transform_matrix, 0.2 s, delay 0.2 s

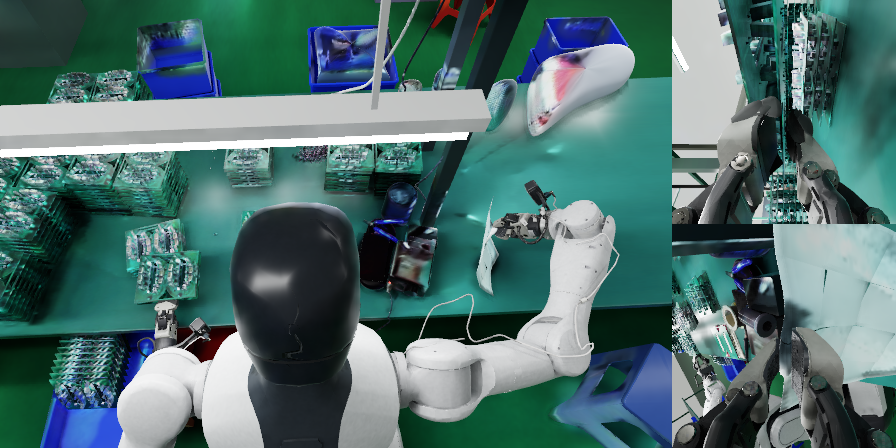R 433 -543 222, 45 52 -73, -30 -68 -67, 8. L 303 419 85, 100 7 0, 0 0 -100, 3. Camera -111 -48 1216, 50 -3 -87, -5 -100 0
right matrix: 0.841 -0.303 0.447 0.433 -0.520 -0.681 0.515 -0.543 0.149 -0.666 -0.731 0.222; gripper: 0.008
left matrix: 0.072 0.005 0.997 0.303 -0.997 -0.001 0.072 0.419 0.002 -1.000 0.005 0.085; gripper: 0.003

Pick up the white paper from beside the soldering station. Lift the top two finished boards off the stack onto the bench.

right matrix: 0.796 -0.221 0.563 0.412 -0.594 -0.465 0.657 -0.482 0.116 -0.857 -0.501 0.316; gripper: 0.000
left matrix: -0.003 0.002 1.000 0.240 -1.000 -0.001 -0.003 0.380 0.001 -1.000 0.002 0.057; gripper: 0.000
